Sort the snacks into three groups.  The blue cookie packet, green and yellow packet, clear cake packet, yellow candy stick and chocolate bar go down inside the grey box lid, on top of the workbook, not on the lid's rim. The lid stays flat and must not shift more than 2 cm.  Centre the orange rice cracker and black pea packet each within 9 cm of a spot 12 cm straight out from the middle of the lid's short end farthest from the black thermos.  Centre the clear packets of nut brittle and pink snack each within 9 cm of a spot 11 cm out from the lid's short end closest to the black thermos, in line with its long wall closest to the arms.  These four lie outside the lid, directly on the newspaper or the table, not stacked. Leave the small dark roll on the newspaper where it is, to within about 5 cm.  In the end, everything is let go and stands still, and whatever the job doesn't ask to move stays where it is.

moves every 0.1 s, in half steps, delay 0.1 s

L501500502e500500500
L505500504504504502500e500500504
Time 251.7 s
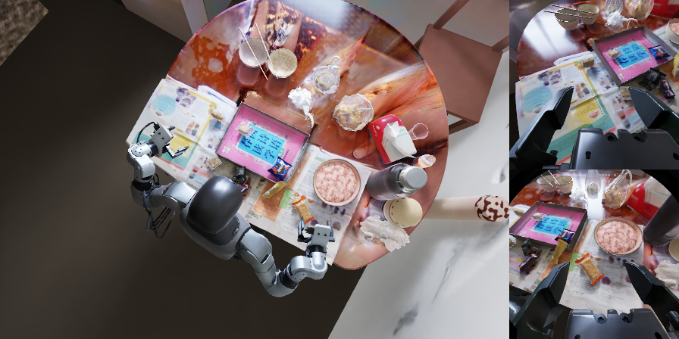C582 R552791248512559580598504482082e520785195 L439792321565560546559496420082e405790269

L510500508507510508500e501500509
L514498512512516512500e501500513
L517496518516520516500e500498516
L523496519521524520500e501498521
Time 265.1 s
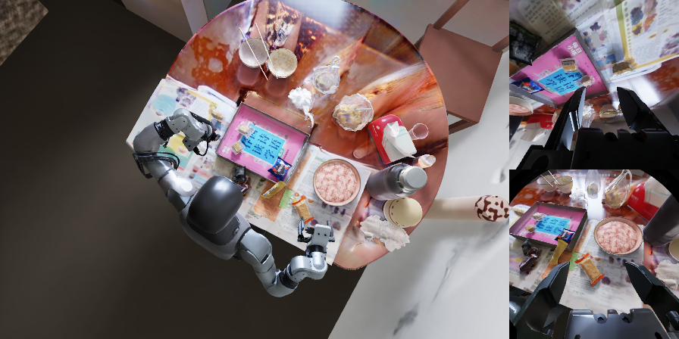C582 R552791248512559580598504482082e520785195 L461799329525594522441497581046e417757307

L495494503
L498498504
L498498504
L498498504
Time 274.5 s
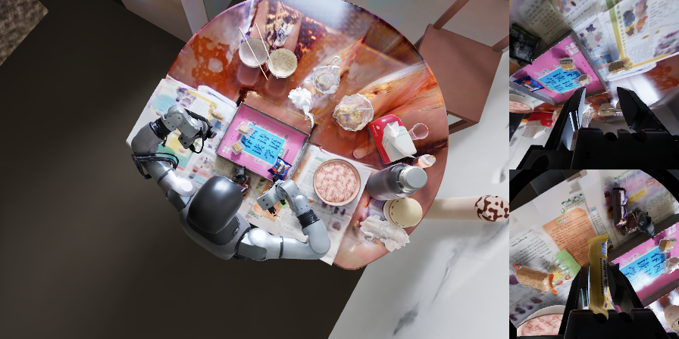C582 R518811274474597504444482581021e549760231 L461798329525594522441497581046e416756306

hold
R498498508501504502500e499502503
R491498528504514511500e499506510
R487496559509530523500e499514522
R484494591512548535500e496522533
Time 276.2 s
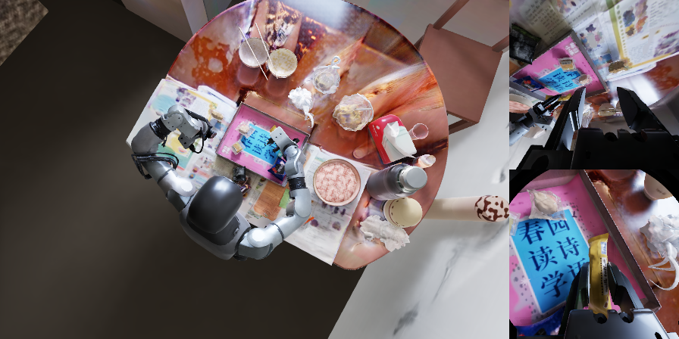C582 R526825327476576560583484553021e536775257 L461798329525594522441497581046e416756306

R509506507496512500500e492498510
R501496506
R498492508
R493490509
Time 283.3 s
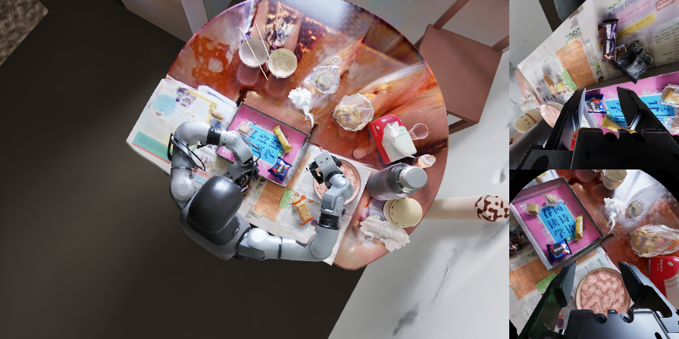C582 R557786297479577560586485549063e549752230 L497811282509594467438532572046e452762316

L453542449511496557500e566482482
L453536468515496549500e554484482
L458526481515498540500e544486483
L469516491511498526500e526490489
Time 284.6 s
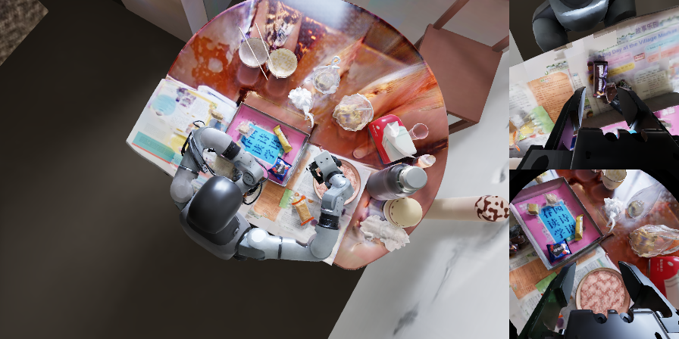C582 R557786297479577560586485549063e549752230 L487818274477594476431502572046e465758312

hold
L498512497
L495524496
L496522498
L497524499
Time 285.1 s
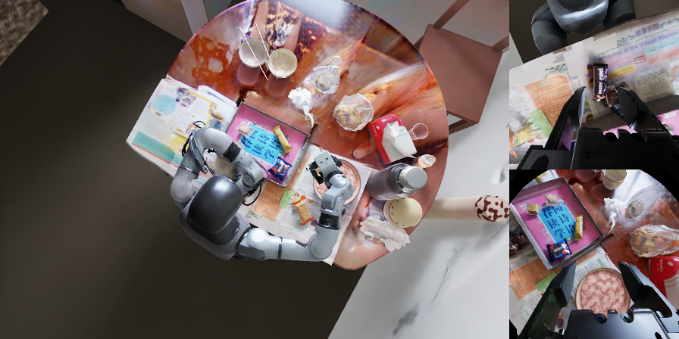C582 R557786297479577560586485549063e549752230 L486820274475594475431501573046e465760312

L496528498
L496524498
L497526499
L496530498
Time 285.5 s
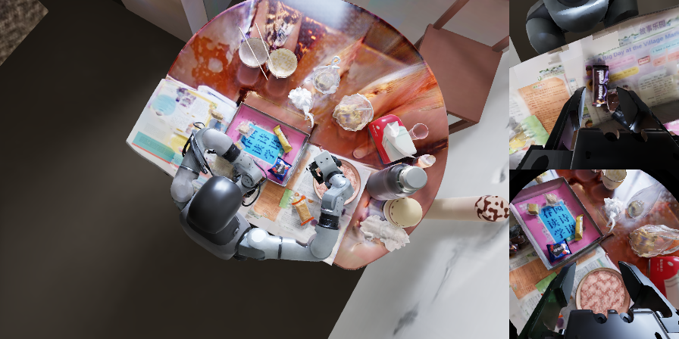C582 R557786298479577560586485549063e549752230 L485824273475594475431501573046e466762312

L496524498
L497526499
L497530499
L497524499
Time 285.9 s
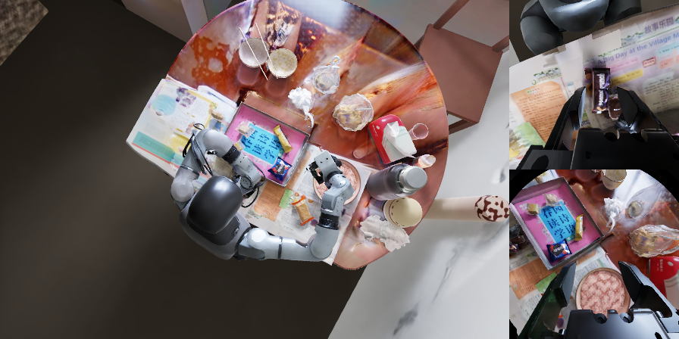C582 R557786297479577560586485549063e549752230 L484828271475594475432501573046e466764311

L501520502
L500520500
L500520500
L498516501
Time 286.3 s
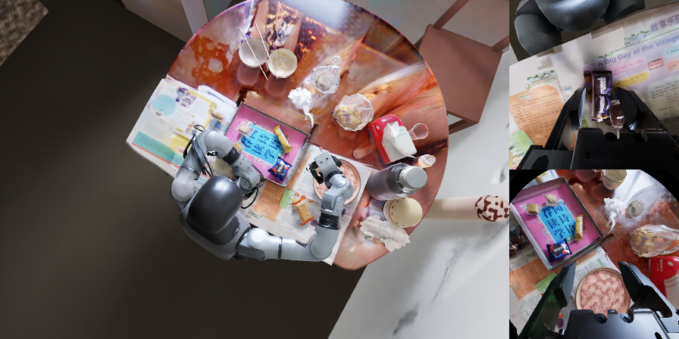C582 R557786297479577560586485549063e549752230 L484831271475594475432501573046e466766311

L501510502502498499495
L501506502500498500495
L501504502500500500492
L501504502500500500492
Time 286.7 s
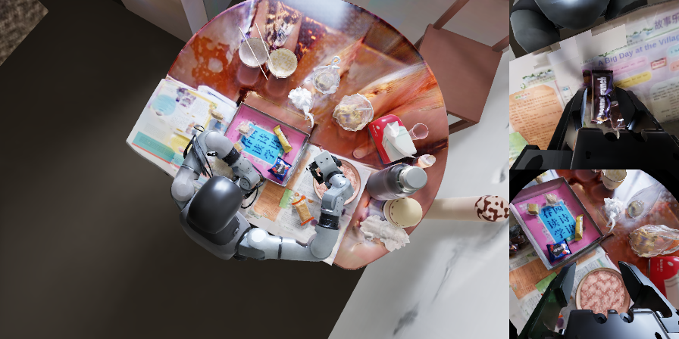C582 R557786297479577560586485549063e549752230 L484832272476594476431501572039e466767311

L500504500502500499492
L500502500500500500492
L500502500500500500492
L499500498500500500492
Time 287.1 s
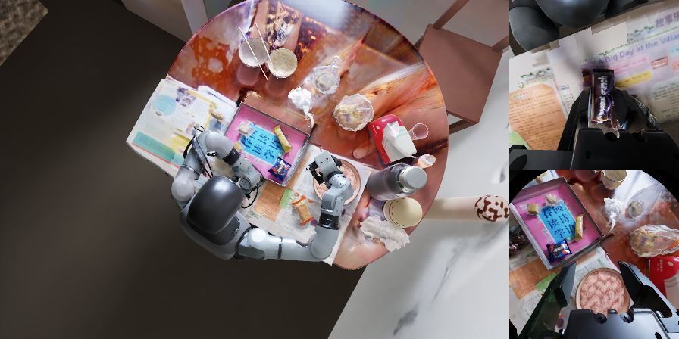C582 R557786298479577560586485549063e549752230 L484832272475594476431501572029e466767311

L500500500500500500492
L500500500500500500495
L500500500500500500495
L500492500500500500506
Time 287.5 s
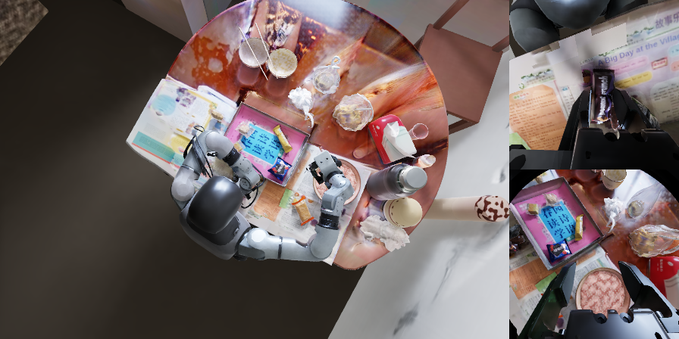C582 R557786297479577560586485549063e549752230 L484832271475594476431501572029e466767311

L500482500
L500462500
L502446499
L501438497
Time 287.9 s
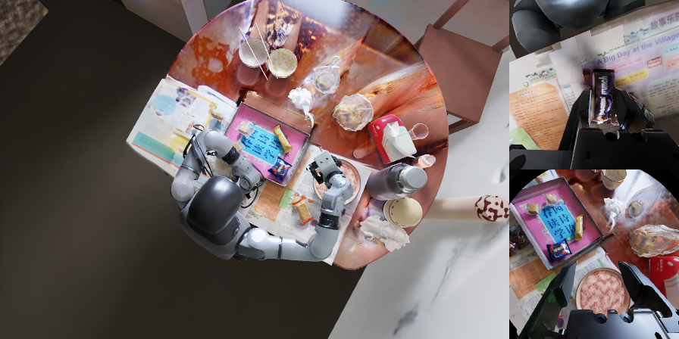C582 R557786297479577560586485549063e549752230 L484828272476594477431500573029e465764312

L500438496
L498438497
L499438494
L509432518497484499500
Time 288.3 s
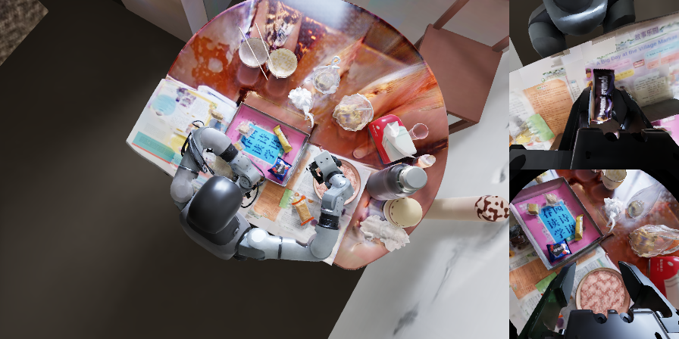C582 R557786297479577560586485549063e549752230 L484817272476594477431500573029e463757313

L518428543496472500500
L529426569496462500500e459450506
L538426580496462500500e470452501
L526450555496474500500
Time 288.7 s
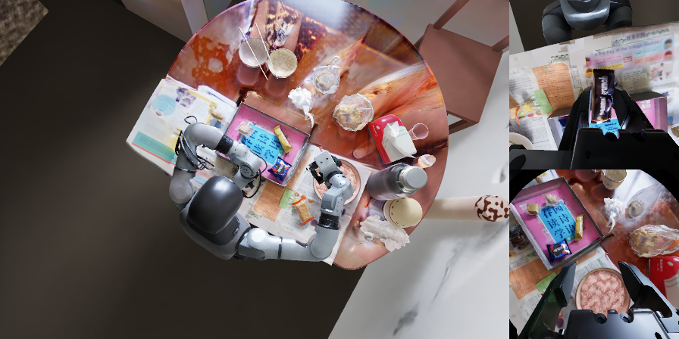C582 R557786297479577560586485549063e549752230 L489805283481595473419500558029e459751314

L511476522494488501500
L502492503
L502494503
L504494502
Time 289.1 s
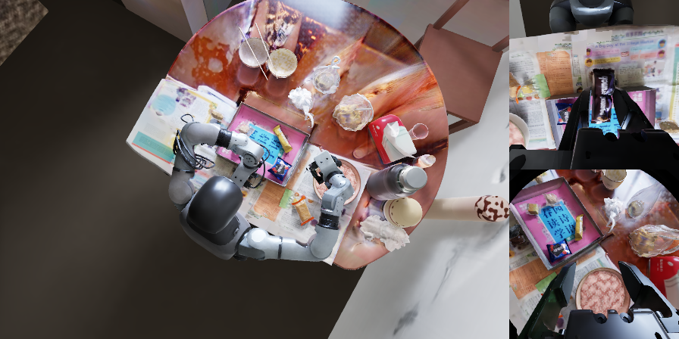C582 R557786297479577560586485549063e549752230 L490803285482594471416501555029e457748314

L503494501
L503496501
hold
hold
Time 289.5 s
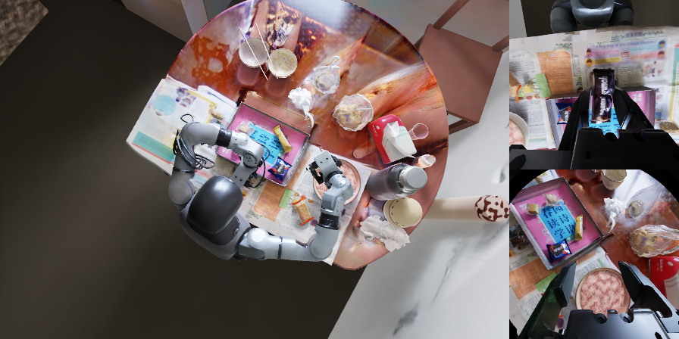C582 R557786297479577560586485549063e549752230 L490802286482594470416501554029e457748314

hold
hold
L510510506497486499500e497506502
L534540526493452497500e497528507
L552582560492410498500e493552511
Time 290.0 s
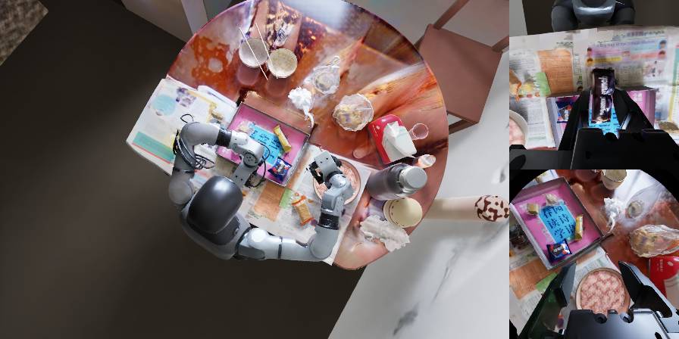C582 R557786297479577560586485549063e549752230 L494806287488592464408503539029e456752314

L550618596499386503500e490568511
L532624616510390506500e490564506
L512598598516420507500e494546501
L502552557512460504500e498522501
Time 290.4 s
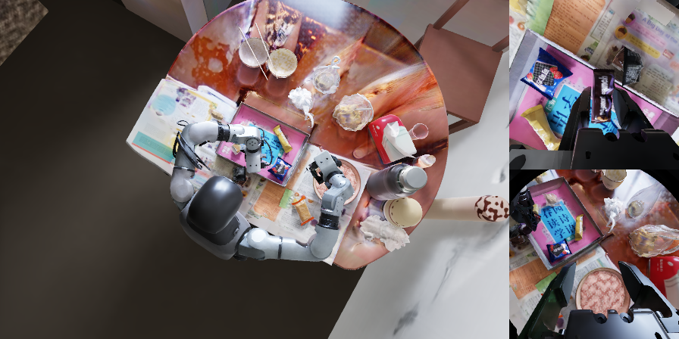C582 R557786297479577560586485549063e549752230 L500824301507593463401501484029e455760316

L500520523508488502500
L499506505
L498506501
L498504501
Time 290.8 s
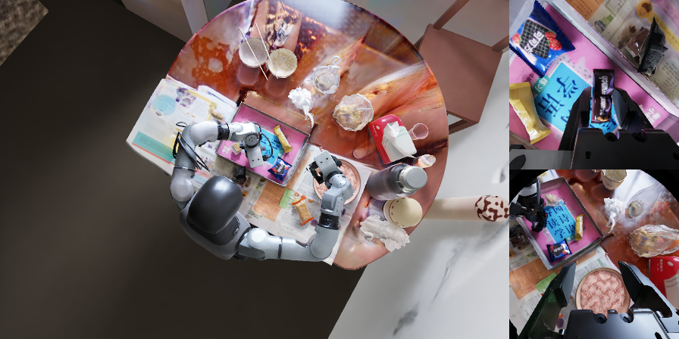C582 R557786297479577560586485549063e549752230 L500826304508594466403500477029e455761316

L498504501
hold
hold
hold
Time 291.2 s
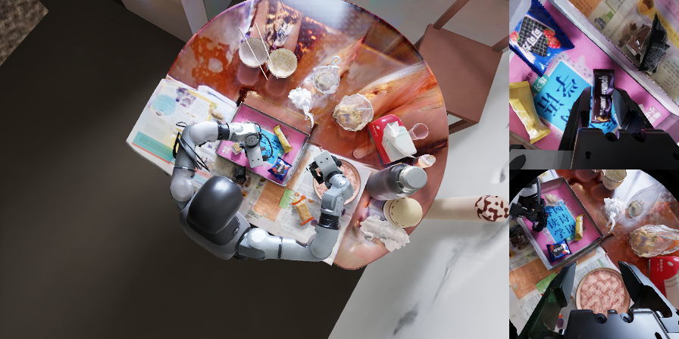C582 R557786297479577560586485549063e549752230 L500826305508594467403500478029e455762316

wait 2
L500506500500500500490
L500512500
L500516500
L499518503
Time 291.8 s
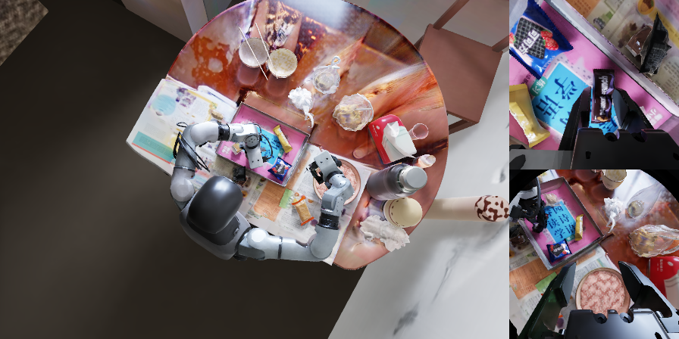C582 R557786297479577560586485549063e549752230 L500828304507594467402500479029e455762315

L499514503
L499512503
L499506503500500500516
L499504503500500500516
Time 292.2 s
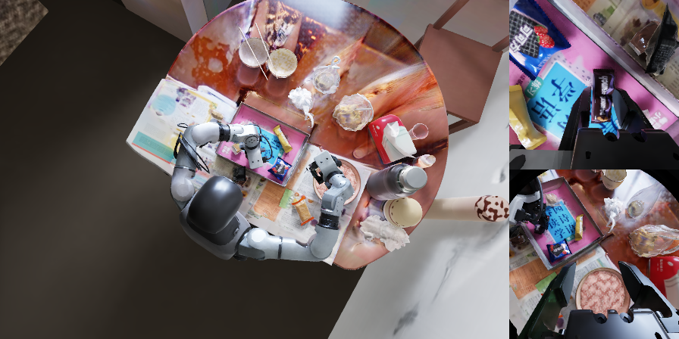C582 R557786297479577560586485549063e549752230 L500830304508594467402500479033e456763315

L498502501500500500510
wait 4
L500492500
L500480500
L501458502
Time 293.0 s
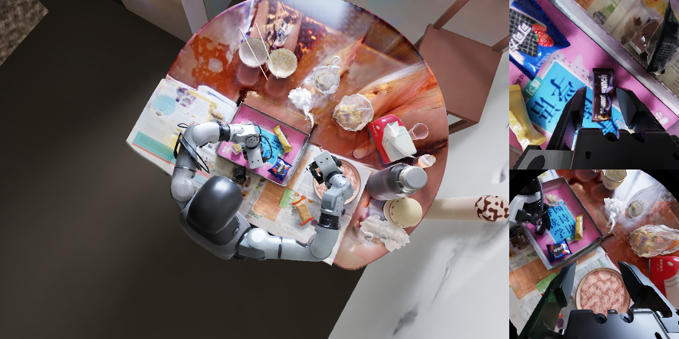C582 R557786297479577560586485549063e549752230 L500829305508594468402501479043e455762315

L502442499
L504432495497498499514
L501430495496498500514
L501454495496498500508
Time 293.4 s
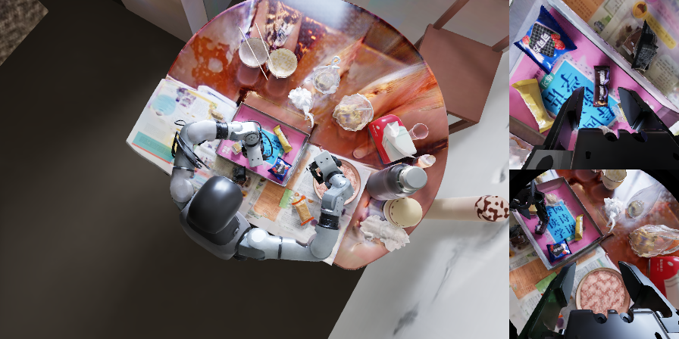C582 R557786297479577560586485549063e549752230 L500819306508595469402501478056e454758316

L503478493
L503492493
L502492496
L502494496
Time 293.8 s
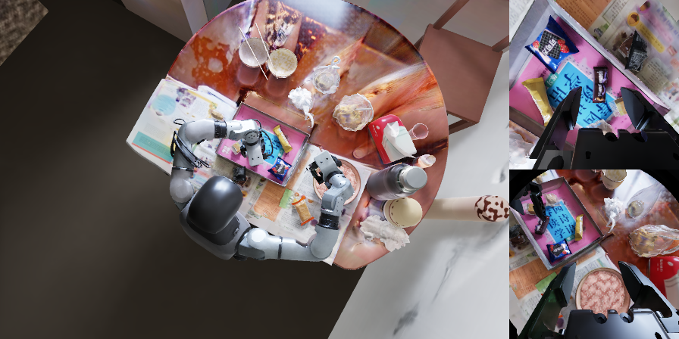C582 R557786297479577560586485549063e549752230 L500817305507594468402500478057e453756316

L503494498
L503494498
L502496499
hold
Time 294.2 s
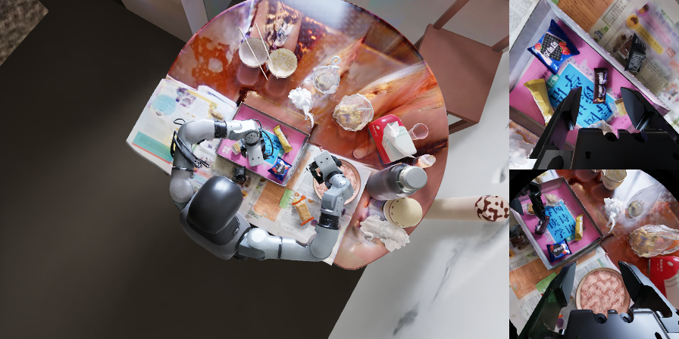C582 R557786297479577560586485549063e549752230 L500816305508594467402500478057e453755316

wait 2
L500500496502508499500e500498500
L495500484508526498500e502496499
L490500468514552496500e506492499
L481502453523578496500e510490497
L472502445527598495500e514486496
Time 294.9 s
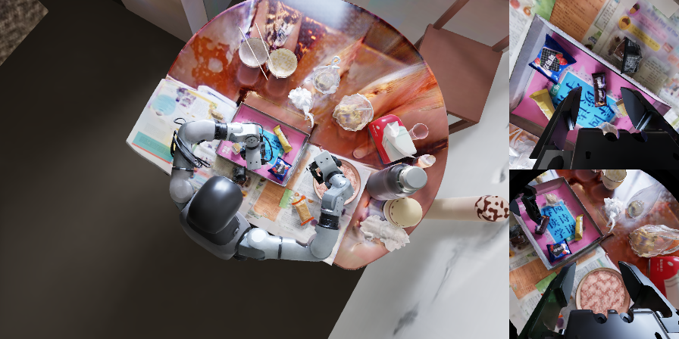C582 R557786297479577560586485549063e549752230 L499815300503596472400504502057e454754315

L461502442531614493500e516484495
L454504446532624495500e518482494
L447506455533628497500e516484492
L444504466533626497500e516484492
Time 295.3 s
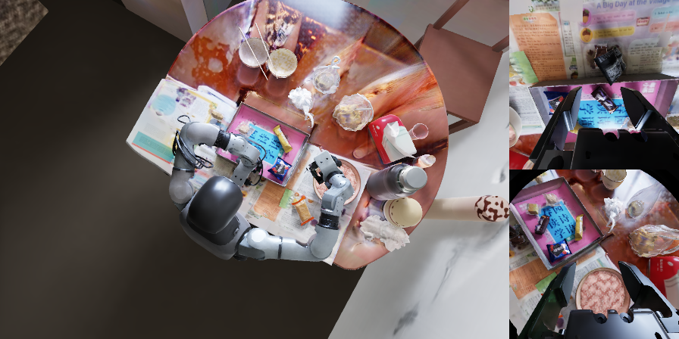C582 R557786297479577560586485549063e549752230 L491815291494599492426501568057e457751314

L447504478531616498500e515484494
L455504487528602500500e513488495
L466504494523580500500e511492496
L478504499516552500500e507496496
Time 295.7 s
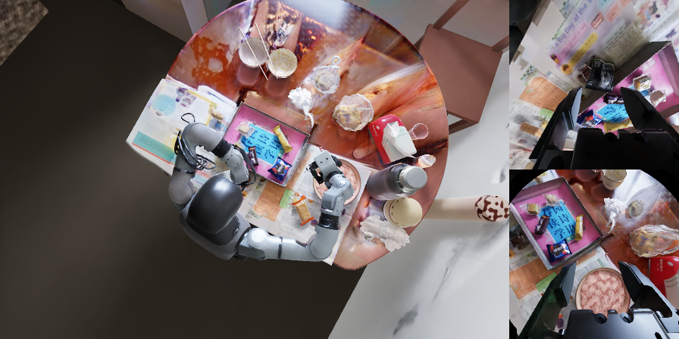C582 R557786297479577560586485549063e549752230 L484814289497599512480488597057e459748313

L487504501507526500500e503498498
L492504502504510502500
L494504501
L496506500
